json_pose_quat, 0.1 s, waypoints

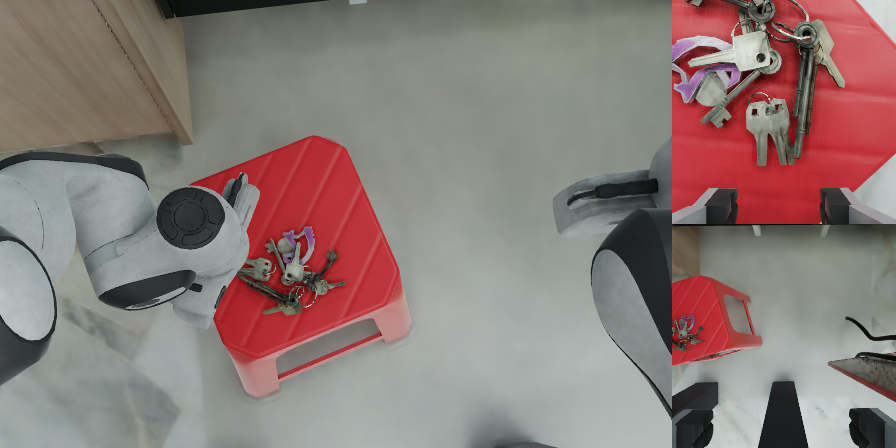R 330 -256 442, -1 0 -100, -1 -100 0, 78. L 409 177 45, 0 -1 -100, -89 45 0, 45. Camera 210 48 1157, 20 -3 -98, -13 -99 0
{"right": {"position": [0.330, -0.256, 0.442], "rotation": [0.002, -1.000, 0.006, 0.007], "gripper": 0.078}, "left": {"position": [0.409, 0.177, 0.045], "rotation": [0.002, 0.523, -0.853, 0.003], "gripper": 0.045}}

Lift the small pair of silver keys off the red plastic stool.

{"left": {"position": [0.409, 0.170, 0.017], "rotation": [0.002, 0.520, -0.854, 0.000], "gripper": 0.044}}
